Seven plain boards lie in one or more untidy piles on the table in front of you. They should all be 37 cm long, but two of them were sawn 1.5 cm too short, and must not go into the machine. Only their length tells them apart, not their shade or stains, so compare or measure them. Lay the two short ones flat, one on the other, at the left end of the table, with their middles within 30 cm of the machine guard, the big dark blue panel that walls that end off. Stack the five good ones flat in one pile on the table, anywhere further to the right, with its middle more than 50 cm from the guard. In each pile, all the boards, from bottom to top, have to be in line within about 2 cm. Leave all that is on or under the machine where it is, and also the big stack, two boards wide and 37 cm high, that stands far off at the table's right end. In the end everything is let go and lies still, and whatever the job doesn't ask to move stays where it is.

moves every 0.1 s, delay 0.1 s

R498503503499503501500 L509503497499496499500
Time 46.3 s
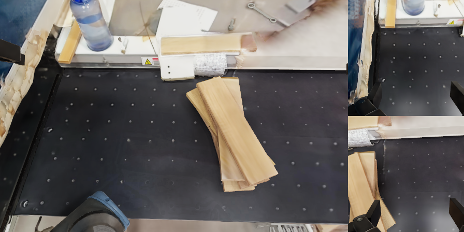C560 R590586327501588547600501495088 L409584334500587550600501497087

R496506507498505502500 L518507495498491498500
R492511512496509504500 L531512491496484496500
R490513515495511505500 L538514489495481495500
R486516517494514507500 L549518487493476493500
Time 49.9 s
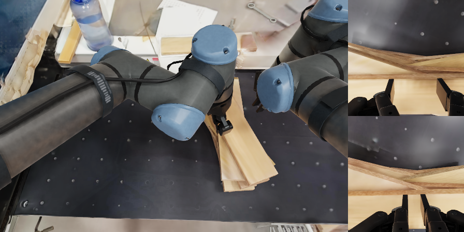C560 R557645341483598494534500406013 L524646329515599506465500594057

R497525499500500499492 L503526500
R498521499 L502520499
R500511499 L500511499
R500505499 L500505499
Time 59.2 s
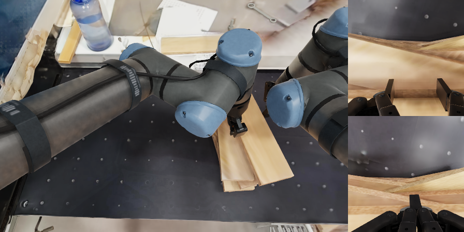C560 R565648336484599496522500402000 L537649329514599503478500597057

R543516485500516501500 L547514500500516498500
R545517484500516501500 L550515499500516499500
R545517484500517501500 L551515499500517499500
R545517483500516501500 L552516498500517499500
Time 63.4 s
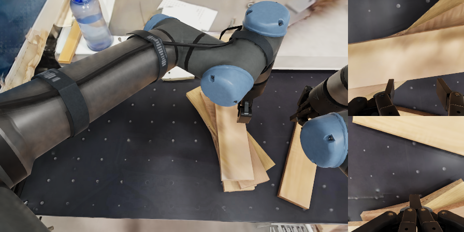C560 R577642331492598516487515402000 L540643337509600499515500599057

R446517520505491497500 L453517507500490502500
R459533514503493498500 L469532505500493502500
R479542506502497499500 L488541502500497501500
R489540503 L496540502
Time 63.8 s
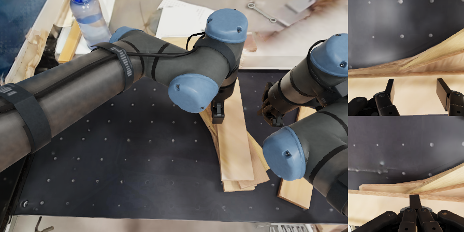C560 R559648338493598521498521402000 L524649339506600500503500600057

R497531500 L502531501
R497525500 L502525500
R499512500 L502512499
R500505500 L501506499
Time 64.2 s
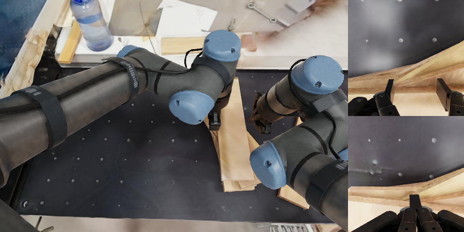C560 R557659338493597522499521402000 L524660339506600500502500600057

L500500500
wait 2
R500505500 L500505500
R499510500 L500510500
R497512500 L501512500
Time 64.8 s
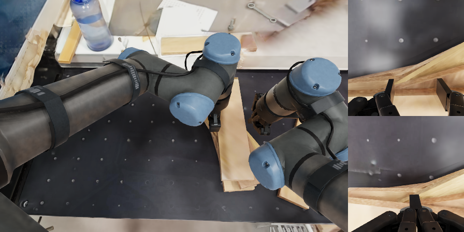C560 R557661338493597522499521402000 L524662339506600500502500600057

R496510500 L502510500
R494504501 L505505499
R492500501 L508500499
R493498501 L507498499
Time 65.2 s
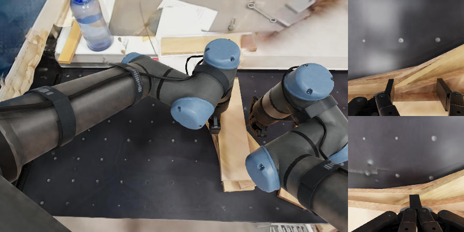C560 R555663338493597521499521402000 L525665339506600500502500600057

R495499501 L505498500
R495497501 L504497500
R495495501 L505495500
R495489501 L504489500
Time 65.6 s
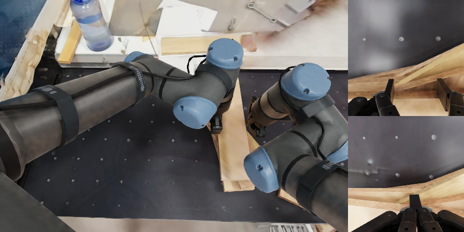C560 R555663338494598521498521402000 L526665339505600500502500600057

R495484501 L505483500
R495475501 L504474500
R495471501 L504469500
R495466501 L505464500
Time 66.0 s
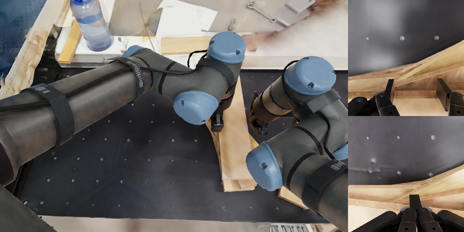C560 R555658338494598521498521402000 L526659339505600499502500600057

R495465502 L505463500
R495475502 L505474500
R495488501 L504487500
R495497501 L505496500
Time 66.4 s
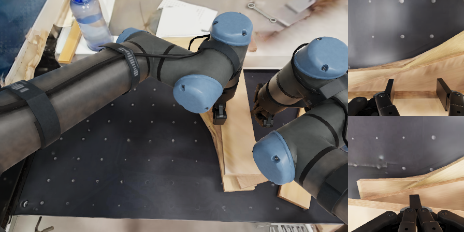C560 R555648338494598521498521402000 L526650339504600500502500600057

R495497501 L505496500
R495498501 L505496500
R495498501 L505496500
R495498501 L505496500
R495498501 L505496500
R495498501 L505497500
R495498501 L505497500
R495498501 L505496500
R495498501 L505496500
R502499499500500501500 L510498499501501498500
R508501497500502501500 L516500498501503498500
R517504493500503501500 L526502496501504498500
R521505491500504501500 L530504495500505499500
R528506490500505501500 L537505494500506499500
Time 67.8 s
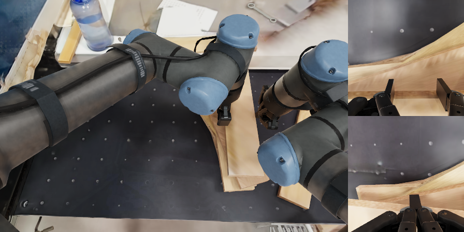C560 R560649337495598521496521402000 L531651338505600500505500600057

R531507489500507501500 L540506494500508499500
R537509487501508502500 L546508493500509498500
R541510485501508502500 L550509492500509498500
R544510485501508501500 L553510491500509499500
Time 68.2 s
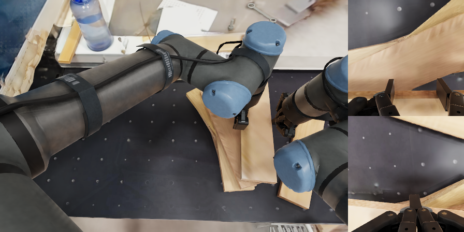C560 R573652332496598522486521403000 L544654336505600499514500599057

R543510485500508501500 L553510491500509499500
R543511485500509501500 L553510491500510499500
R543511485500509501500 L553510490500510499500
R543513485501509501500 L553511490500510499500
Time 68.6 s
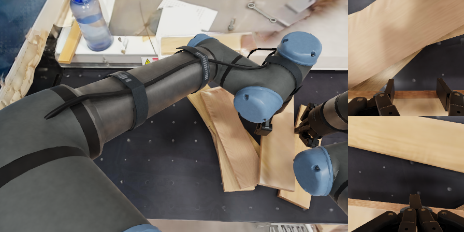C560 R590657326499598522475521405000 L562658333505600499525500597057

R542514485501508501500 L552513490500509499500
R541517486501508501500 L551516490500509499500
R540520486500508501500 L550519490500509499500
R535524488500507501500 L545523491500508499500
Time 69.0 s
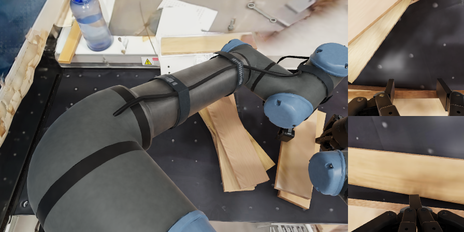C560 R607662321502597522465522409000 L580664331505600498536500593057

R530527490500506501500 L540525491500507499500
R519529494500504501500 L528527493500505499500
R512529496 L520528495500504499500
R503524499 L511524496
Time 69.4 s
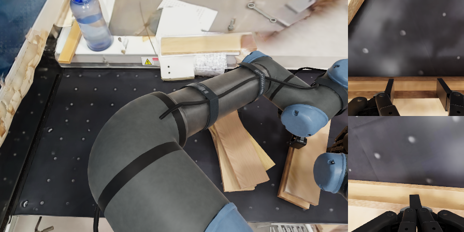C560 R618673317503598522458521412000 L592674329505600498543500590057

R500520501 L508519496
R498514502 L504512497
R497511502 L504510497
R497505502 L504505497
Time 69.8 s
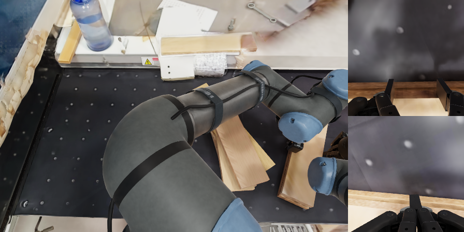C560 R619680316503598521458521412000 L593681329505600498544500590057

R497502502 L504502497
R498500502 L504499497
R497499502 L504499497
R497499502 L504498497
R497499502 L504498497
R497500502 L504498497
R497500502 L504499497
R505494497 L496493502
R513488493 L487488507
